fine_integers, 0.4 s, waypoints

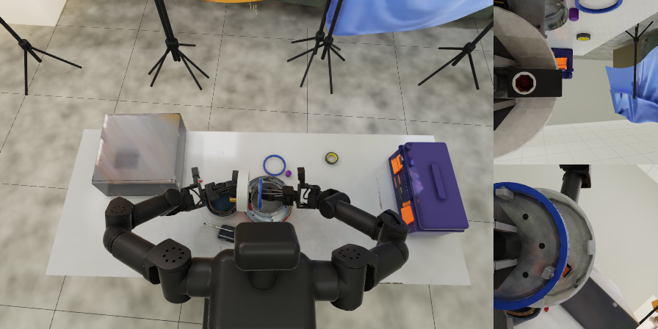R 343 -28 203, 4 100 -5, 69 -7 -72, 28. L 380 105 203, 31 -95 2, 0 2 100, 34. Camera -19 35 1404, 38 1 -92, 3 -100 0
34321,-2827,20267,-15516,-5886,-6240,2796,38033,10458,20286,15346,2510,2495,3387

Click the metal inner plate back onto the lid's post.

35120,-1352,20469,-15291,-5971,-6403,0,38017,10450,20293,15344,2499,2487,0
